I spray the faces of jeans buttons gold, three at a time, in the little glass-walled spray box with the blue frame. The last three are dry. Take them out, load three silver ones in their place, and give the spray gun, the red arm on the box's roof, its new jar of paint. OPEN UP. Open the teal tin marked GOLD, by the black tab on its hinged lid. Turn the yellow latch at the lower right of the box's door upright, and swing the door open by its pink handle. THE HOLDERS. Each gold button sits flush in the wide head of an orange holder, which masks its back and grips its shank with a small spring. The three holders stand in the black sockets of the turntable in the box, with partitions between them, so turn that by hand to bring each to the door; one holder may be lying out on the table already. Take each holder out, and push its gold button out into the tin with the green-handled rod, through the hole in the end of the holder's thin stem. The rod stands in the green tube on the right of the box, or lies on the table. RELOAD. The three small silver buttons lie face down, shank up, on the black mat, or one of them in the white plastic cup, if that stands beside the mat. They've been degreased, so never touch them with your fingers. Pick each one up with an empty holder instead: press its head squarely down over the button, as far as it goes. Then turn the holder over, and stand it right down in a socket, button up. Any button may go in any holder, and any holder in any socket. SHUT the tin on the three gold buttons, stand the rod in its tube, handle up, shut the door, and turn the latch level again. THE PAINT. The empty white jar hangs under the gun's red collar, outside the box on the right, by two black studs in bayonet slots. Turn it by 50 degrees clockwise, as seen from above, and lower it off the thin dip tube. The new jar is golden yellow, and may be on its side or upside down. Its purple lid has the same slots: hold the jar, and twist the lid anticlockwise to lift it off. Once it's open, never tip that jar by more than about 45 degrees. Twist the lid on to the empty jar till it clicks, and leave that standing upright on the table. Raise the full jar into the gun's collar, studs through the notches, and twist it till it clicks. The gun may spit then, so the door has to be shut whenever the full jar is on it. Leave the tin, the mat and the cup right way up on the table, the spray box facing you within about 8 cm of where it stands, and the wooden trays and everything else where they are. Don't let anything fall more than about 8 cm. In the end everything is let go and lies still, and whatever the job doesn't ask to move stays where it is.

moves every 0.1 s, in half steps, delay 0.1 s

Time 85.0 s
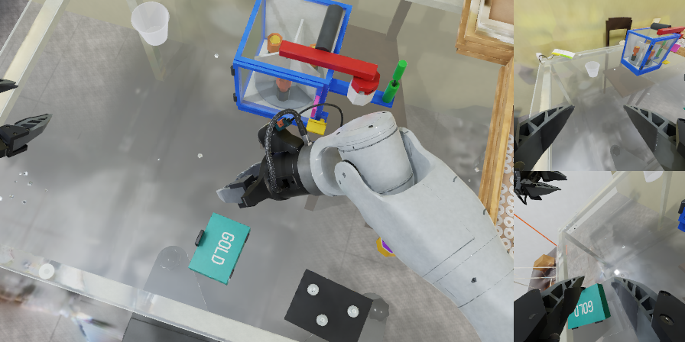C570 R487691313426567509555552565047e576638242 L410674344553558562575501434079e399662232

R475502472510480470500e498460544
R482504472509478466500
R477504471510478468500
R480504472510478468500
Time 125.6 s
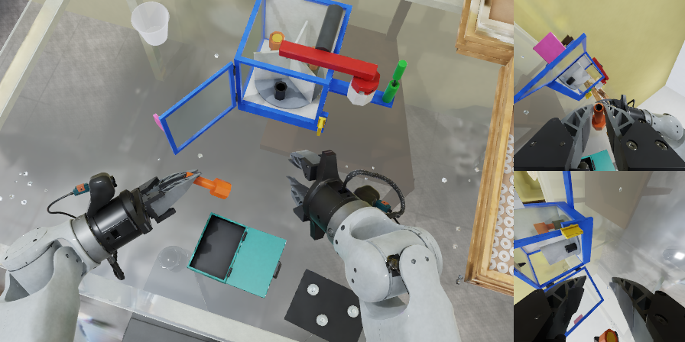C570 R516693324461558572500578437041e555662200 L476681316585493552530424442014e425660206

R673472541524476423500e578454520
R641472527516482437500e562460514
R587478513508490462500e538472508
R537490504502496485500e515488502
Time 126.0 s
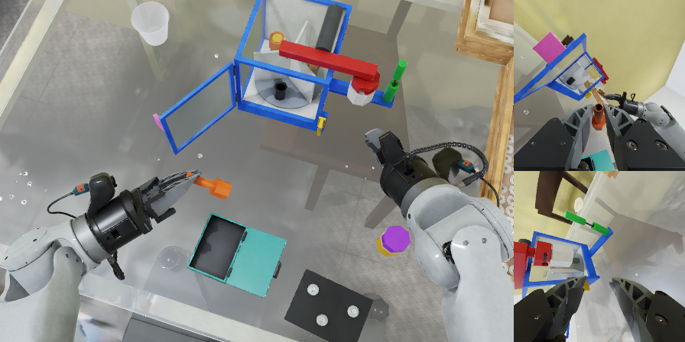C570 R546689331480561576548574453041e569655204 L476681316585493552530424442014e425660206

R508498500
hold
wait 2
R505498503501500498500e501500502
R513492515507500494500e502498506
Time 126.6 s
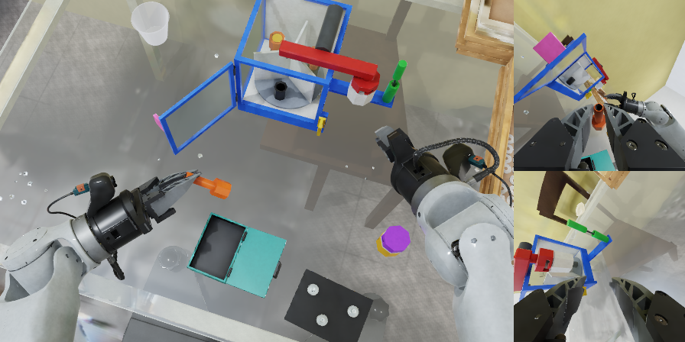C570 R549688332482562577551572454041e571653205 L476681316585493552530424442014e425660206

R519482530514498490500e504498513
R523476543518494484500e505496519
R525470553523492479500e509496524
R527464559526488474500e511494530
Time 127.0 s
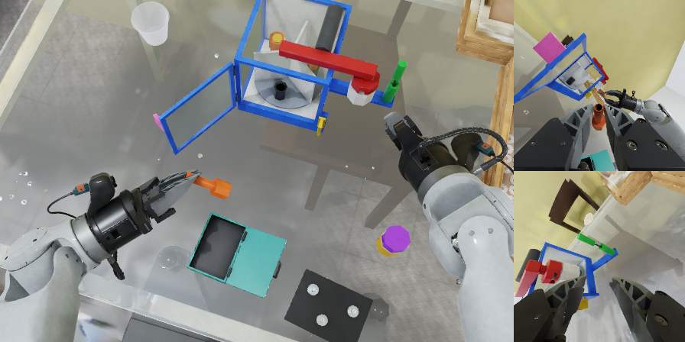C570 R554684339485554583560572464041e571653207 L476681316585493552530424442014e425660206

R525460559529484469500e511492532
R521458559528480465500e512490536
R513462554525476464500e513488538
R506464552525472462500e513484540
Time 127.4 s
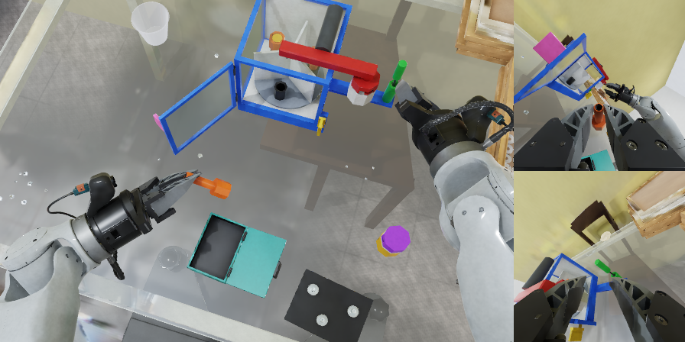C570 R558676351485540591579560486041e574651214 L476681316585493552530424442014e425660206

R502474543520468461500e513482540
R497484534513466459500e513482540
R497496526510466460500e513480538
R497506518506466461500e512480536
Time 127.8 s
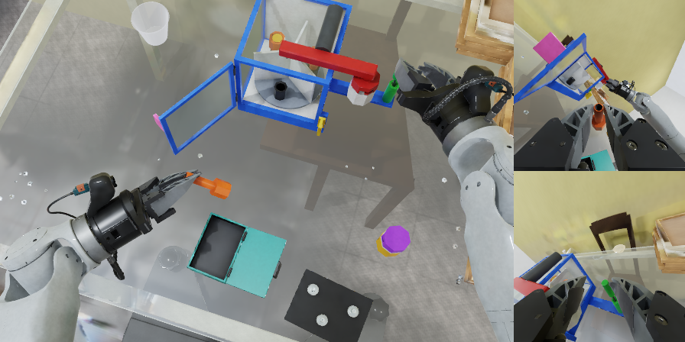C570 R558671359474534590593535514041e576648221 L476681316585493552530424442014e425660206

R503516510500470463500e512480534
R507522502495472468500e511480530
R510524497492474471500e510480528
R515526494490478474500e509482524
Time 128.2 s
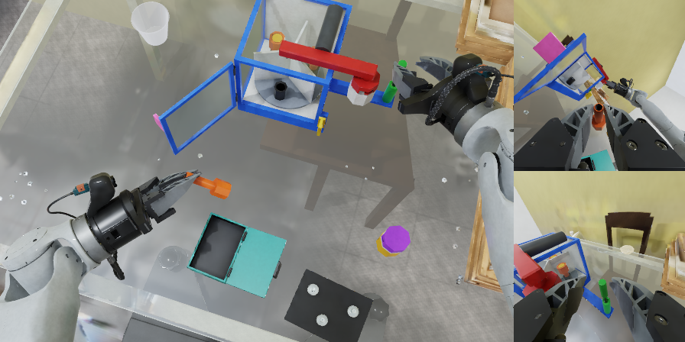C570 R558675360464542583593510536041e578644228 L476681316585493552530424442014e425660206

R513522494492482479500e505486519
R512518492492488486500e504490513
R507510496496494493500e502494508
Re501496504
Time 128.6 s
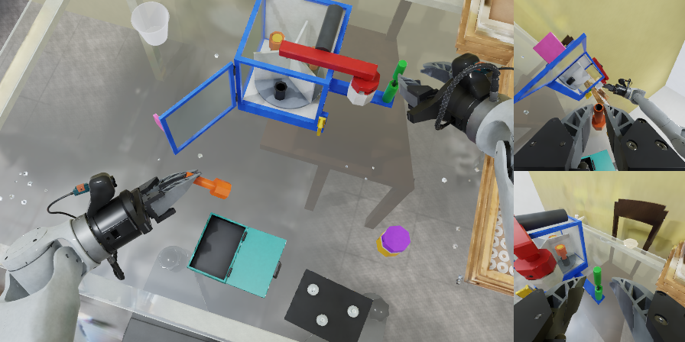C570 R561679358461552576589500545041e579642231 L476681316585493552530424442014e425660206

hold
hold
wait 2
L509496502502504499490e495502505
L530478504511512501490e486510523
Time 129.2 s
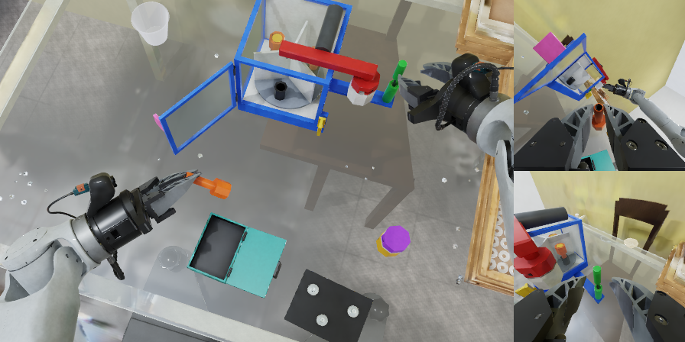C570 R561680358461552576589500546041e579641231 L476681316585493552529424442014e424661207

L563454503525524501490e475520544
L590434495538536502490e463526569
L607428482545546506490e453526590
L611432465550554509490e445522609
